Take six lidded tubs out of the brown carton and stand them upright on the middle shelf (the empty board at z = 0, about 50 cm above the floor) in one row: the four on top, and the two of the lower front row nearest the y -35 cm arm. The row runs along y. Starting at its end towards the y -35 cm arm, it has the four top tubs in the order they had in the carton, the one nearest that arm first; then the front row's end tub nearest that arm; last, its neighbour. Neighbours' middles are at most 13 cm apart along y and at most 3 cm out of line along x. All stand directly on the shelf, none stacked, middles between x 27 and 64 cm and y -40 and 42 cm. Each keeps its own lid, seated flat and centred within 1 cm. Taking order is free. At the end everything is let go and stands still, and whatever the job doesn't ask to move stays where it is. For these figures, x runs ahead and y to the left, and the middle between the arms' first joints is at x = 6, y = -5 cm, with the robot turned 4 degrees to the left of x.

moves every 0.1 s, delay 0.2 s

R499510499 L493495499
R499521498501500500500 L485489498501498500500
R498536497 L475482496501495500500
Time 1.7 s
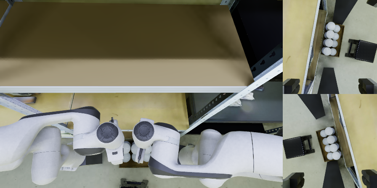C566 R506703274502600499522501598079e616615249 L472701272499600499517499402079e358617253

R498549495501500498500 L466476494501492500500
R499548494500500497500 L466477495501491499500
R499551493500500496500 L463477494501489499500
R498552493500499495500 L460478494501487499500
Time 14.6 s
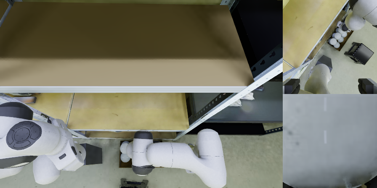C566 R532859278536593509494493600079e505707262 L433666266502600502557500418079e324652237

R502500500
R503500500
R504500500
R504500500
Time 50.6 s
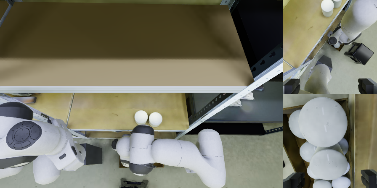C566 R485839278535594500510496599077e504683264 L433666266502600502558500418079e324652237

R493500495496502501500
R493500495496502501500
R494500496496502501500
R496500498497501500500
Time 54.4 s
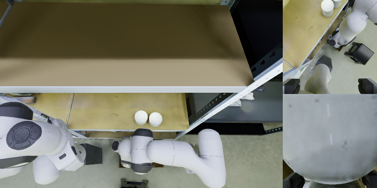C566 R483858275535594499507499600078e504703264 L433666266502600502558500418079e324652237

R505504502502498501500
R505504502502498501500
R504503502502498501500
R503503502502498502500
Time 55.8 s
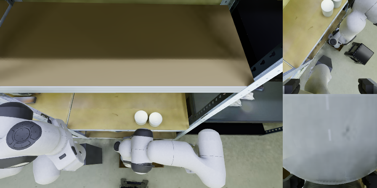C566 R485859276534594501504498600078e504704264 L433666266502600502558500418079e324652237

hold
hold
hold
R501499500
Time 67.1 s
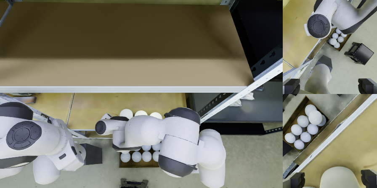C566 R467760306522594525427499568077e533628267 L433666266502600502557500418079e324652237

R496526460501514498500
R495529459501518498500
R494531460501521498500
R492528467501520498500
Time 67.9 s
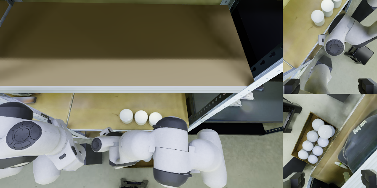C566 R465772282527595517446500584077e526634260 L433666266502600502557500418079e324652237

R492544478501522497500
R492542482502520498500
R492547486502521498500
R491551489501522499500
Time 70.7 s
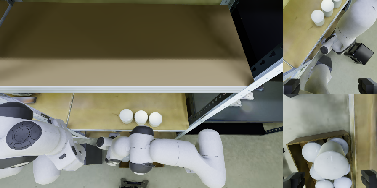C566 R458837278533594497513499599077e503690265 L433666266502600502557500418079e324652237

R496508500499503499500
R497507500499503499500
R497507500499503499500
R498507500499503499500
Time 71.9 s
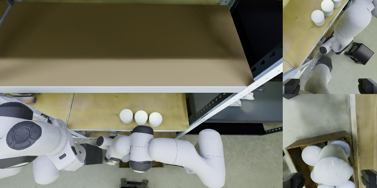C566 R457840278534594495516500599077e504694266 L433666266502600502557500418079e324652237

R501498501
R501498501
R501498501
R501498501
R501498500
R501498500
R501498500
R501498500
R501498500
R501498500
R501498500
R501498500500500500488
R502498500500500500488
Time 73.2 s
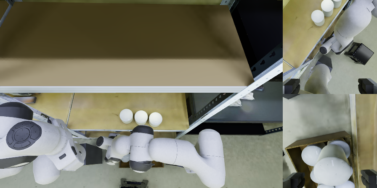C566 R457840278534594495515500599077e504694266 L433666266502600502557500418079e324652237

R502499500
R501499500500500500508
R501500500
hold
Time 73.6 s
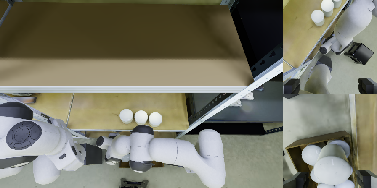C566 R457839278534594495515500599065e504694266 L433666266502600502557500418079e324652237

hold
hold
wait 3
R499516500502501501514
R499531500504501501514
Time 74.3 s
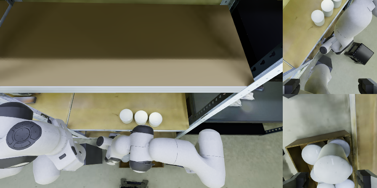C566 R457839278534594495515500599065e504694266 L433666266502600502557500418079e324652237

R498543500506502501508
R496550501506501501500
R494551502505500502500
R492546502503499502500
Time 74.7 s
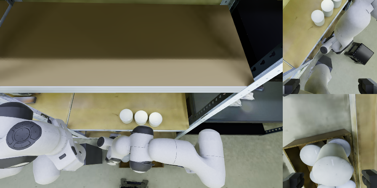C566 R459845278535594496518497598078e504698266 L433666266502600502557500418079e324652237

R491539503503499502500
R491532504502499502500
R494525503
R498519502
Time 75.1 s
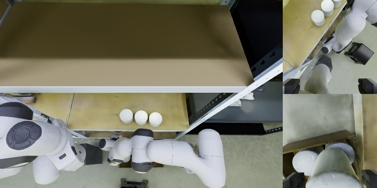C566 R459853278535594498518496598078e505707265 L433666266502600502557500418079e324652237

R499515501
R500512501
R501510501
R502510500
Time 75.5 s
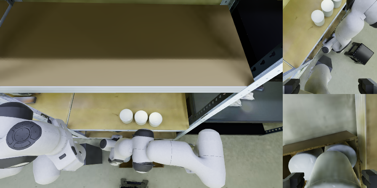C566 R460857278535594498518496598078e506711265 L433666266502600502557500418079e324652237

R503509500
R504509500
R504509500
R502508500
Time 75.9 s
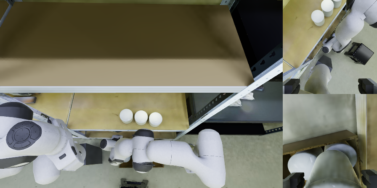C566 R461857278535594498518496598078e506711265 L433666266502600502557500418079e324652237

R501507500
R500507500
R500507500
R500507500
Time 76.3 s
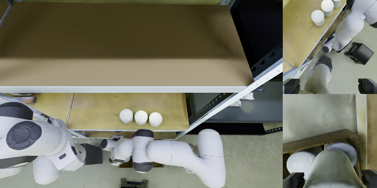C566 R461857278535594498518496598078e506711265 L433666266502600502557500418079e324652237

R500506500
R500505500
R499504500
R498502501
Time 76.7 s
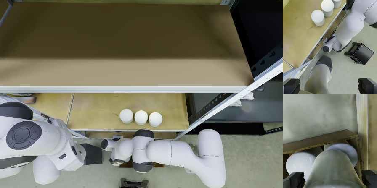C566 R462858278534594498517495598078e506711264 L433666266502600502557500418079e324652237

R498501501
R497500501
R497500501
R498501501
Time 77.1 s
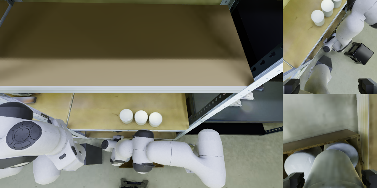C566 R462859278534594499517495598078e506712264 L433666266502600502557500418079e324652237

hold
hold
hold
hold
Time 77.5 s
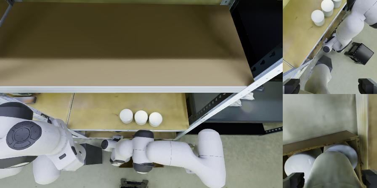C566 R461859278533594499517495598078e506712264 L433666266502600502557500418079e324652237

hold
R502499500
R503499499
R504499499
R505499499
R506498499
R506498499
R506498499
R506497499
R505497499
R504497499
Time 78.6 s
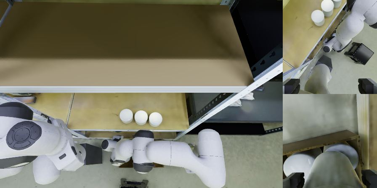C566 R462860278534594499517495598078e506713264 L433666266502600502557500418079e324652237

R502496499
R501496499
R500495499
R500496499
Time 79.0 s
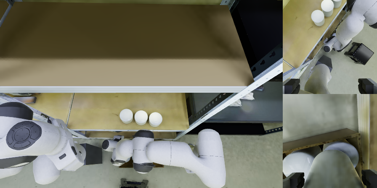C566 R463860278534594500517494598078e506712264 L433666266502600502557500418079e324652237

R499497499
R500498499
hold
hold
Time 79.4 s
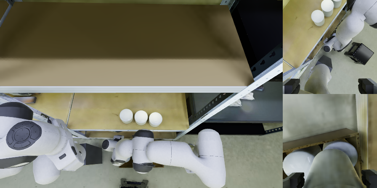C566 R463859278534594499517494598078e506711264 L433666266502600502557500418079e324652237

R500502498
R499502498
R499501499
hold
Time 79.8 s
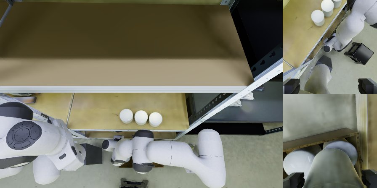C566 R463859278534594499517494598078e506711264 L433666266502600502557500418079e324652237

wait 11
R500501501
R501501501
R502501501
R502501501
R503501501
R503501501
R503501501
R503501501
R503501501
R503501501
R503501501
R503501501
R502501501
hold
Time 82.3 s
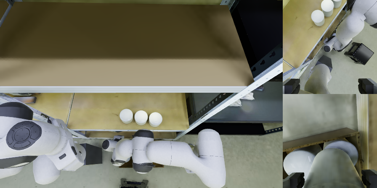C566 R463859278533594499517495598078e506711264 L433666266502600502557500418079e324652237

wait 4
R500500500500500500493
R500500500500500500493
R500500500500500500494
R500500500500500500495
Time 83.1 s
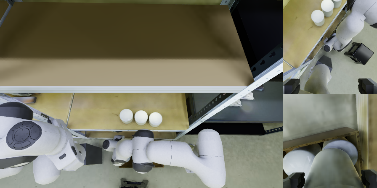C566 R464859278534594499517495598077e506711264 L433666266502600502557500418079e324652237

R500500500500500500495
R500500500500500500505
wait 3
R501493500500500500490
R501486500
R502471500
R503456499498500500490
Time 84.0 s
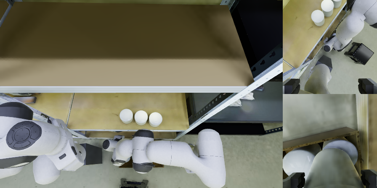C566 R464859278533594499517495598076e506709264 L433666266502600502557500418079e324652237

R503436496
R505420492497500499490
R508410487496500498490
R510428487496500498490
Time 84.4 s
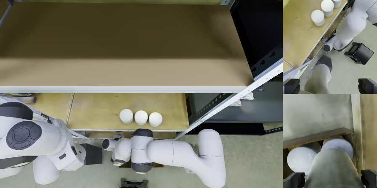C566 R463849278532595499517495598076e504700264 L433666266502600502557500418079e324652237

R513427485496500498490
R515426485497499497490
R516420483496497497490
R511417484497489497490
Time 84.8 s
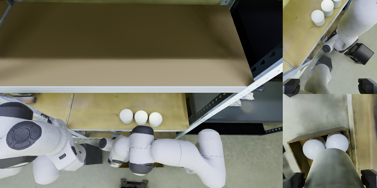C566 R463830275532595497516498599076e504681264 L433666266502600502557500418079e324652237

R508416485498482497490
R503421490500477497490
R500426492500474497490
R498431496501473496490
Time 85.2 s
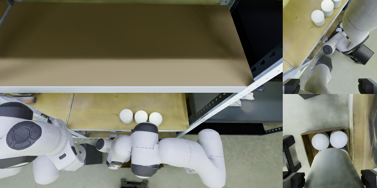C566 R462813273531595498505500600076e507666263 L433666266502600502557500418079e324652237

R496434500501473496490
R495435503502473496490
R494436505502473497490
R495436506502473497490
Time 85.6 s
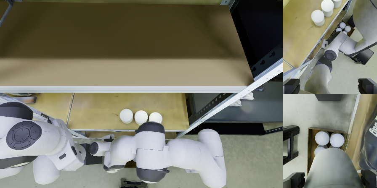C566 R458795271531595506478501598076e512652261 L433666266502600502557500418079e324652237

R495437507502473497490
R496437510502473497490
R496438512503473497490
R494435519503477497490
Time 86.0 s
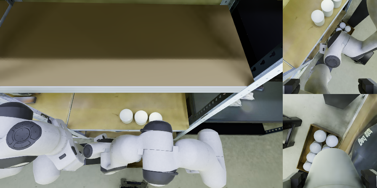C566 R452777274527595516449500586076e519642260 L433666266502600502557500418079e324652237

R492432526502481497490
R491435539502489497490
R489439550501494497490
R491454555501498497490
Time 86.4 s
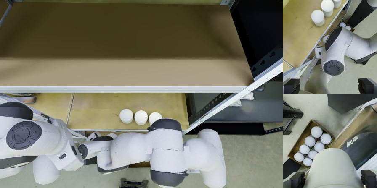C566 R447761280523595522432499573076e525635261 L433666266502600502557500418079e324652237

R493469555501499497490
R495481551501500497490
R498490533501500497490
R499496532501500497490
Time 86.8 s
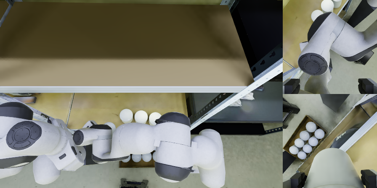C566 R445750297522595523430499572076e529631265 L433666266502600502557500418079e324652237

R499501534501500496490
R499505542502500496490
R498504535502501497490
R499508533502501497490
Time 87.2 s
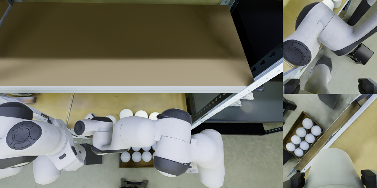C566 R445749305522595523430499572076e529632268 L433666266502600502557500418079e324652237

R499511528
R500512525
R499512524
R498510521
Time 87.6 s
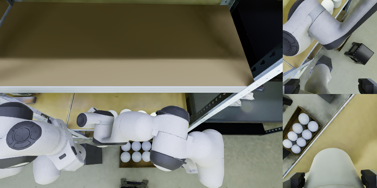C566 R447752315524594523431500572076e527634271 L433666266502600502557500418079e324652237

R497508518
R496504513
R496504508
R495505505
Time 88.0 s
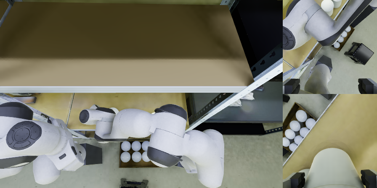C566 R448755320525594523431501572076e526637273 L433666266502600502557500418079e324652237

R496507504
R496509504
R496509504
R496506504
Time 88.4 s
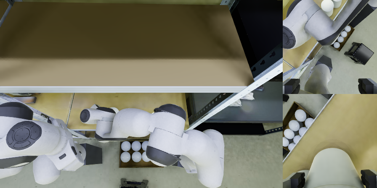C566 R448757321525594523431501572076e525638274 L433666266502600502557500418079e324652237

R495503504
R496501504
R496501504
R496501504
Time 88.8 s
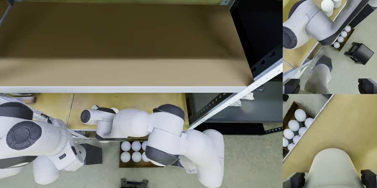C566 R448759321525594523430501572076e524639274 L433666266502600502557500418079e324652237

R496501504
R496501504
R497501502
hold
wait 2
